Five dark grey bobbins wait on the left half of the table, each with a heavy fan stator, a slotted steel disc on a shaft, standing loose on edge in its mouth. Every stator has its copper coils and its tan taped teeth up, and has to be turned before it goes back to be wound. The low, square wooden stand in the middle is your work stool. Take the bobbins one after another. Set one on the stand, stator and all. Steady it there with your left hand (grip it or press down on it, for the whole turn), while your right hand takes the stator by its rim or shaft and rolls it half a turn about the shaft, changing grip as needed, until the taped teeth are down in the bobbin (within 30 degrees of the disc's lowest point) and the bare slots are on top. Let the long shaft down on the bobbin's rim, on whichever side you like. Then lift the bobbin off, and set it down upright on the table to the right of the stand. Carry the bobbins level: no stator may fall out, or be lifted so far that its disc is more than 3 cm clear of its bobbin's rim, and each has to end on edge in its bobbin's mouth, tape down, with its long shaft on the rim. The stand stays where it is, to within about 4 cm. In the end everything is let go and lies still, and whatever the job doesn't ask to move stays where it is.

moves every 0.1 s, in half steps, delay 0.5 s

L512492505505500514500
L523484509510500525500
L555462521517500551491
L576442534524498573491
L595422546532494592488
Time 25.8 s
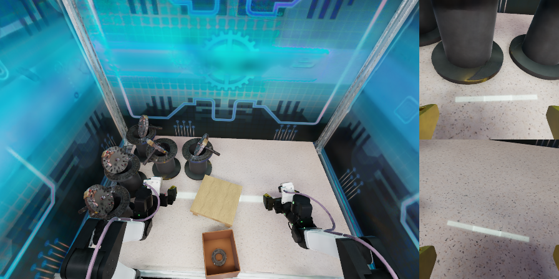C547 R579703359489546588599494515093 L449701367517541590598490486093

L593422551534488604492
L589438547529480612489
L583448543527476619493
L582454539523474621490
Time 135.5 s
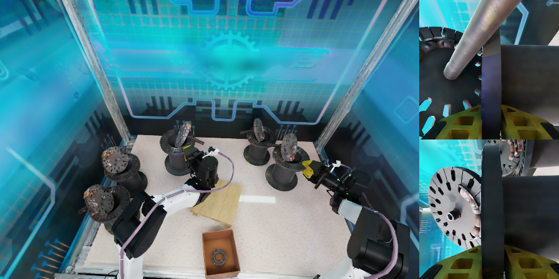C547 R601665372431501573498600497013 L478656384444499583499600501013

R518562507 L553548419491516513490
R510562501 L546552427491514513490
R506564502 L533556440491510515490
R506568500 L525558448491508517490
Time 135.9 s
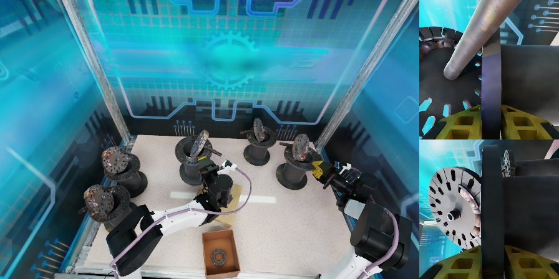C547 R614670376438501578499600498013 L494652367458499591503600503013

R504570500494498504490 L512562461491502521490
R504570498494498504490 L506566470491500521490
R502568496494498504490 L497574482491498523490
R502568496492498504490 L493584490490498527490
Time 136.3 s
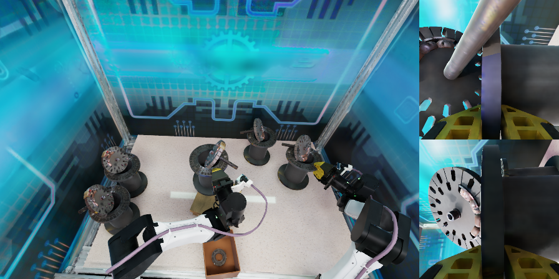C547 R617673377439501579499600498013 L507652355469499595506600503013

R500566494492498506490 L494592496488498529490
R500566494490496507490 L498600498486500533490
R500564494490498507490 L504602500486504535490
R500562492488498509490 L506608500486504537490
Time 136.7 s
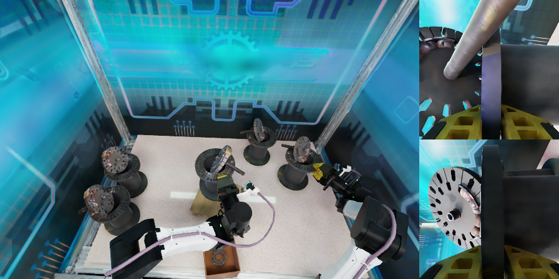C547 R617675377439500579500600500013 L512651349472498596510599505013

R502558494488498507490 L506610500486504537490
R502558494488498507490 L508610502484504539490
R502558494488498509490 L510610501484506541490
R502560494486500509490 L512610501483508543490
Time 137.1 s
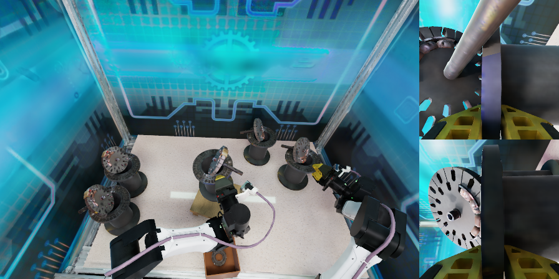C547 R617677377439500579501600501013 L510651348469498595514599506013

R502554494488500509490 L512608503483508543490
R502542494490502507490 L514608503483508543490
R500524494492500504490 L514606503483508545490
R498518494494500504490 L514606503483508547490
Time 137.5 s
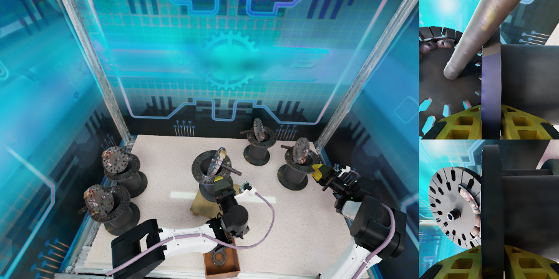C547 R617677377438499578501600502013 L509653348468498595517598507013

R498518494494502504490 L514606503483508547490
R498516496494502506490 L512606503483508547490
R500516498492502506490 L512596503483508545490
R502514500492500506490 L512570501486508537490
